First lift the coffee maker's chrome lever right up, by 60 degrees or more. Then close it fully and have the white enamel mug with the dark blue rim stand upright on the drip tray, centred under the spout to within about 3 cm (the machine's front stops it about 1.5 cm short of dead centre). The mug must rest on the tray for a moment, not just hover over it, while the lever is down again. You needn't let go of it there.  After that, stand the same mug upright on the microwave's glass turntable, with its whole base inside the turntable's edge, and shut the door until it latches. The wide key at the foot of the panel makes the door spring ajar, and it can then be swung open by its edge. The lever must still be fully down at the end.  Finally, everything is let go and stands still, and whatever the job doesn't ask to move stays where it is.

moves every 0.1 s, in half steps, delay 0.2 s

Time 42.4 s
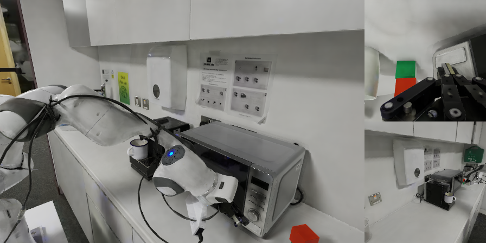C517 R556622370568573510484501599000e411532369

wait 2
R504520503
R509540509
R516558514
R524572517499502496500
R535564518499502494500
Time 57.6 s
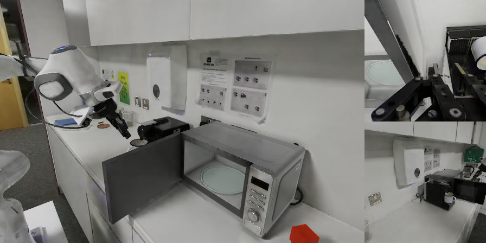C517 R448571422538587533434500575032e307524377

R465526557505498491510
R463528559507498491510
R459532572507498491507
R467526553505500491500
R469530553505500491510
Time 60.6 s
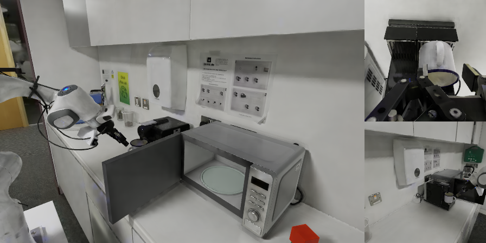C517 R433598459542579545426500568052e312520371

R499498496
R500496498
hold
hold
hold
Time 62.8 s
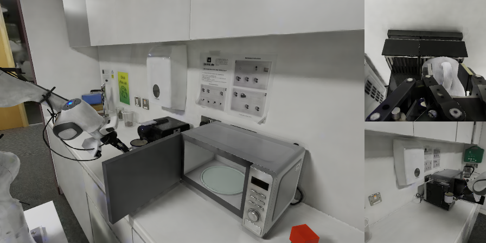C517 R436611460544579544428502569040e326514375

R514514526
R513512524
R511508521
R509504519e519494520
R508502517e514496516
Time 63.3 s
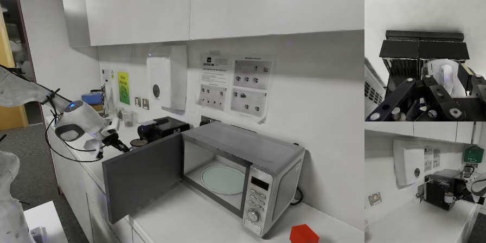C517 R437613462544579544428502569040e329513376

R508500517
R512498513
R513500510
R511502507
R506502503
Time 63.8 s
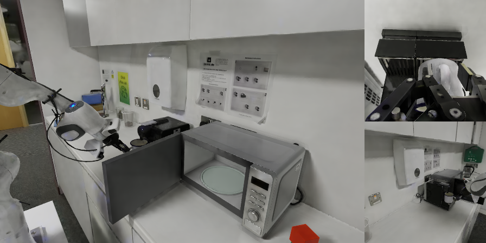C517 R437613463543578545427501569040e330512377

hold
hold
hold
hold
hold
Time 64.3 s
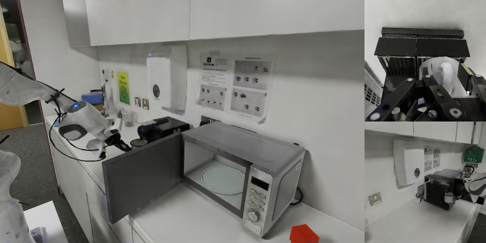C517 R438613464543578544428501569040e332512379

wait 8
R498502498
R498504498
R498504498
R498502498500502500460
R498502498500500500460
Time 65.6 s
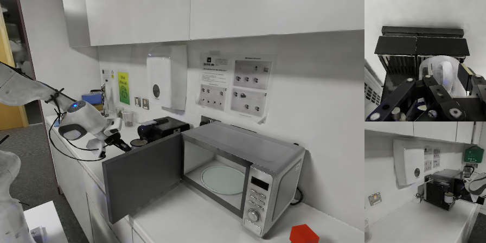C517 R438613464543578544428501569038e331512378

R498500500500500500464
R498500500500500500474
R498500500500500500484
R498500500500500500487
R498500500500500500487
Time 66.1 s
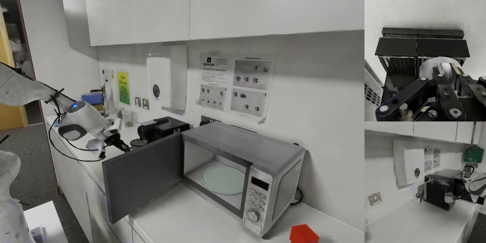C517 R438613464543578544428501569014e330512378

R498500500500500500487
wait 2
R500500502
hold
R492498483
R483496466
R478496438
R473494417
R475492419
R490456425
R503420433
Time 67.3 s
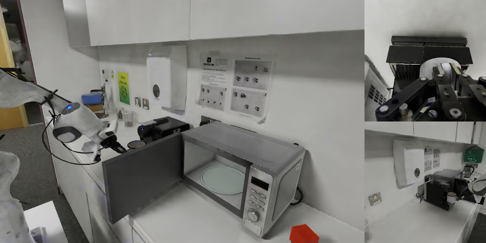C517 R436613454544579543429502570014e323515374

R520380441
R535356441
R539344446
R544340450
R546342452
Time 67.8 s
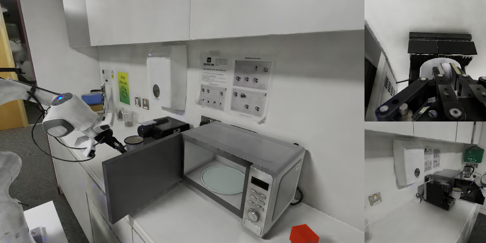C517 R439593443544578545427501569014e308523369

R550346453
R563356445
R577366439
R588400436497502506490
R599432437497500506490
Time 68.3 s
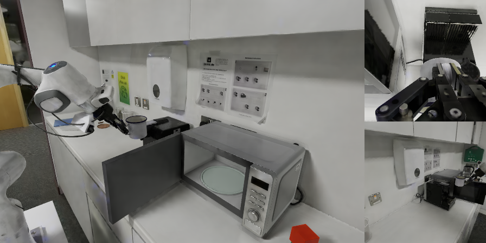C517 R446567434545577545428502569014e305525371

R605456438497498506490
R585476453495496507490
R586486452495496505490
R590490448495496505490
R599492439
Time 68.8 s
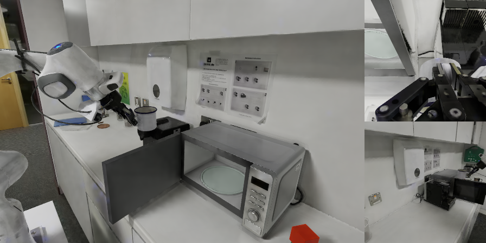C517 R458561427544577546428500570014e313520373

R584492447
R587494444e584464497
R591496444e588466494
R601496436
R584496451
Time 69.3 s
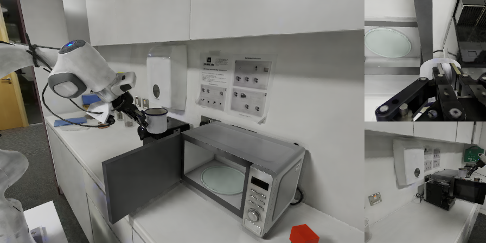C517 R471560418544578545428500570014e325514374

R586508452
R590520452
R598526445
R583522453
R583536455
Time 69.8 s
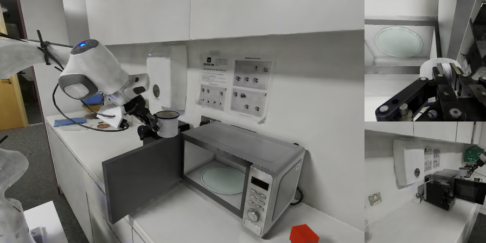C517 R481562411543578545428499569014e334511373

R581550459
R585562456
R572550466
R568558469
R565566473
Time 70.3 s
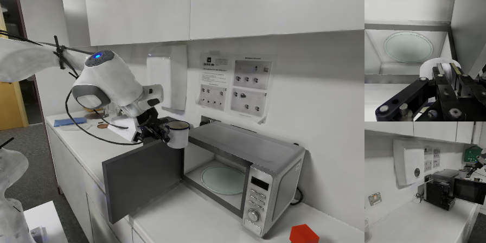C517 R490571405542579544427500569014e345509373

R565578473
R555564477
R555570475
R555576475
R559584472
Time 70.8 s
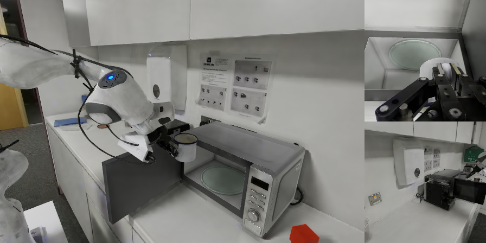C517 R497582402541579545427499569014e355509374

R551570473
R556574481
R563574486
R574580492
R565562491
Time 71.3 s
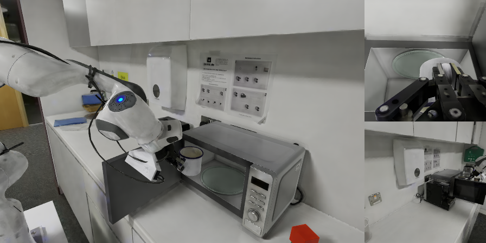C517 R503595400542579545427499569014e364509375

R577558502
R587550515
R592548524
R598544538
R601542545
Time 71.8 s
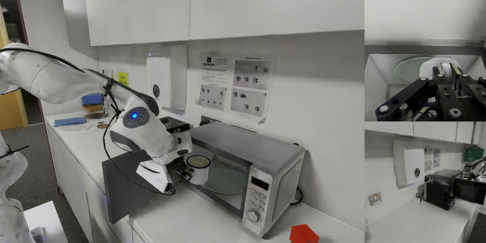C517 R512605405541579545427499568014e377512377

R599538547
R597534544
R588532537
R578530528
R569528519
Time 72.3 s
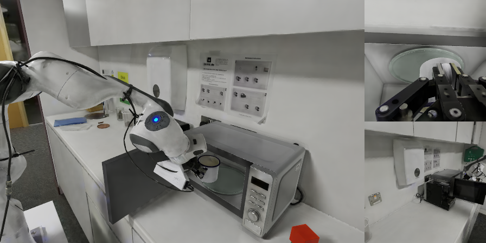C517 R523609415541579546426500567014e387516380

R560528512
R553526505
R549526502
R544526498
R542526498
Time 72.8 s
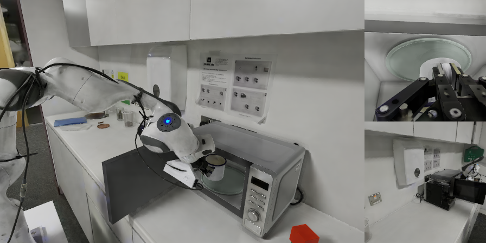C517 R529611420542578547426499568014e394520382

R540526499
R538528499
R535526493
R531522490
R528520486
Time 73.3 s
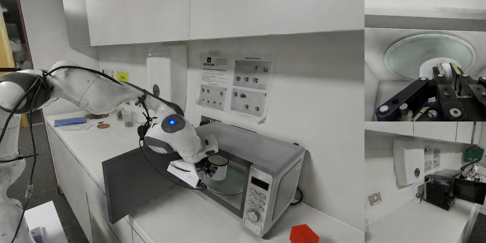C517 R532612422542578547426499568014e397521383

R526518484
R524518485
R524520485
R521518487
R517514488
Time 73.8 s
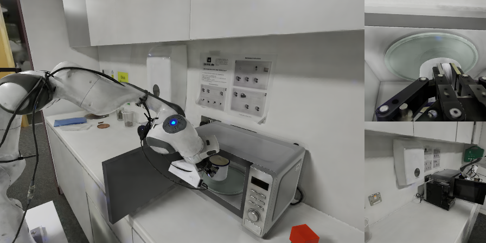C517 R533613422542578546427500568014e398522384

R509508491
R503500496
R500496498
R496494501
R496496501
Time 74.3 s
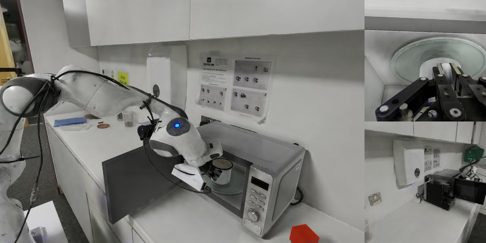C517 R536615420542579544427501569014e400524384

R494498501
R494498501
R494498501
R494498501
R494498501
R494498501
R494498501
R494500501
R494500501
R494500501
R494500501
R494502501
R494502501
R496502501
hold
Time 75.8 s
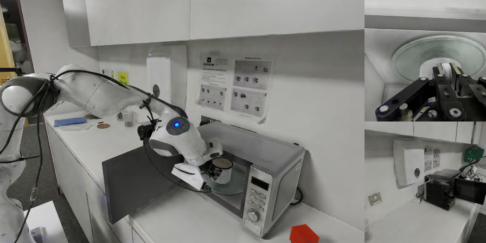C517 R536615420543579544427501569014e400523384

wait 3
R503506504
R505514509
R505518509
R509524509
R511526505
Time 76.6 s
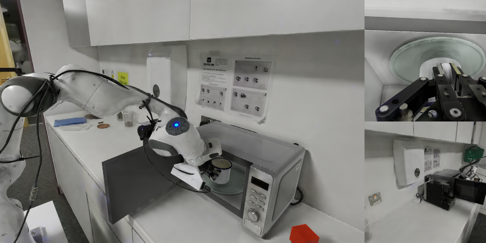C517 R535616422542579545427500568014e400523384

R514526502
R516522500
R516516500
R518512500501502494535
R518510500501502494535
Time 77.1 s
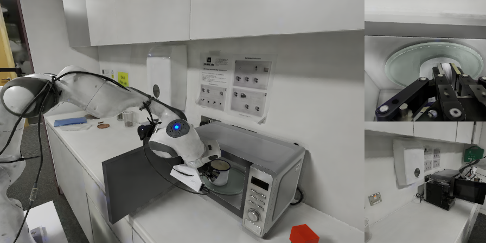C517 R534618422540580545427499568014e400524384

R518508500501502494533
R516510498501502496524
R514512498499500496514
R512512498500500498505
R510508501
